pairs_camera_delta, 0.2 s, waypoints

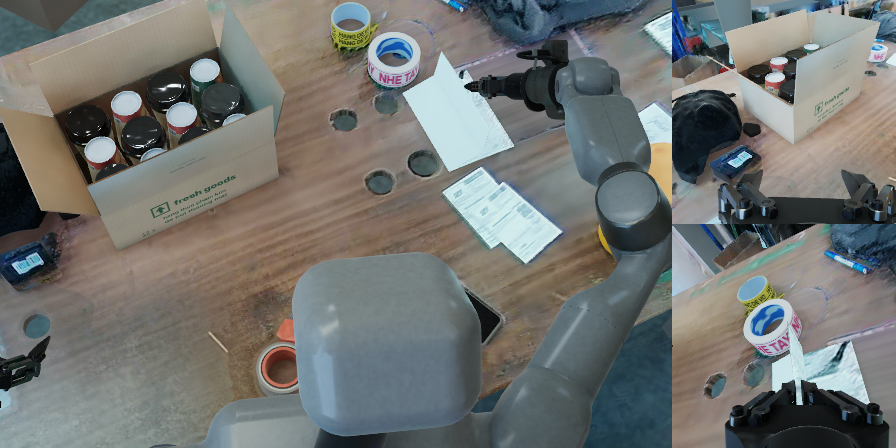R 259 -268 1680, -52 -13 84, 85 -11 51, 8. L -474 162 1296, 22 -42 88, 96 25 -12, 89. Camera 1461, 0 -47 -88

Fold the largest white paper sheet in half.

R: position x=+0 y=+2 z=+4 rotation rx=-0.1 ry=+0.1 rz=-0.2 grip=-8
